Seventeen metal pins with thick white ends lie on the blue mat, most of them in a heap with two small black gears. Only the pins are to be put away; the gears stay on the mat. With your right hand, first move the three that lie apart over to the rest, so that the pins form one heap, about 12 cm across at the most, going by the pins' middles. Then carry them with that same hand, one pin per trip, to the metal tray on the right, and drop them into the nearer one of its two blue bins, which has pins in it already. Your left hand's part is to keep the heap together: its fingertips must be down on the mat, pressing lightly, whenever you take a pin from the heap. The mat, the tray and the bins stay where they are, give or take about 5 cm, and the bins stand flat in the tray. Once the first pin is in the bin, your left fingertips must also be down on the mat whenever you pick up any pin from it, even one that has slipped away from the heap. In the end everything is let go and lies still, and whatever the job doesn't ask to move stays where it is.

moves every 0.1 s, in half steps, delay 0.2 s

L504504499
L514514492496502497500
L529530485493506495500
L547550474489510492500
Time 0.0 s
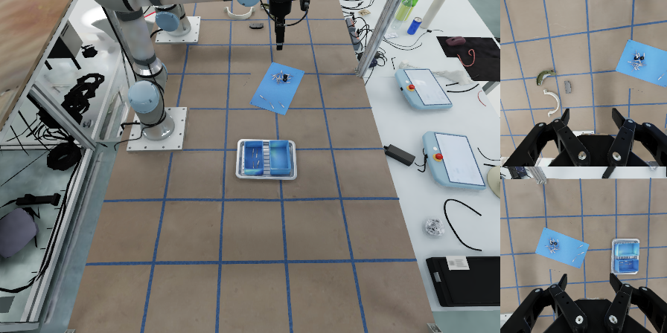C562 R528662466507600495498495400089 L515669591496600505494505400088

L566572463484514489500
L584594452480518486500
L596612440475522483500
L606628432471528478500
L610640423470532474500
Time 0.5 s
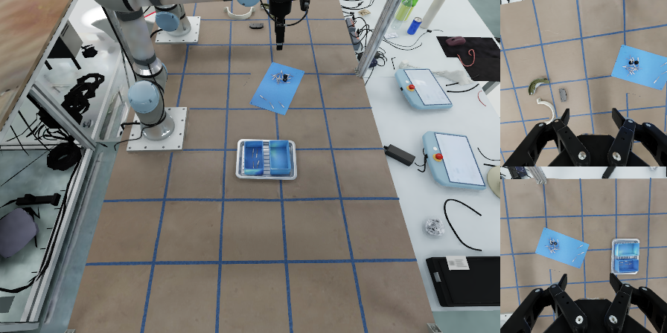C562 R528662466507600495498495400089 L524678585501600497488498401088

L609650414469536472500
L606656410467538468500
L597660404466540465500
L586658400464544461500
L570656397465546459500
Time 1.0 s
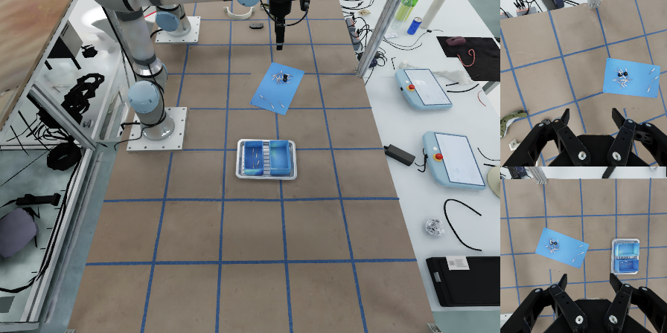C562 R528662466507600495498495400089 L539698575512598482472486405088

L554648396466548455500
L535638397466548453500
L515628399468548451500
L496614402470548452500
L479602407470546452500
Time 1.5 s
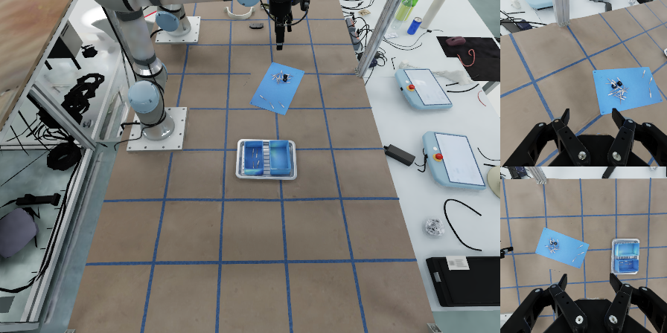C562 R528662466507600495498495400089 L550723558526587458444478420088

L463588412472544452500
L452574418474542453500
L443560424478540453500
L437548432480538456500
L436536441483534460500
